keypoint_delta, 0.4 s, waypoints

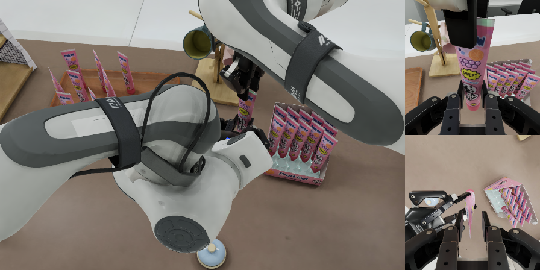R 82 512 460, 3 100 -2, 69 0 72, 29. L 80 598 448, 32 44 84, 93 0 -36, 27. Camera 851, -1 82 57, 100 1 0

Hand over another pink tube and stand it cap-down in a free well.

R502501495506499512482501488 L500500500475500510525500490
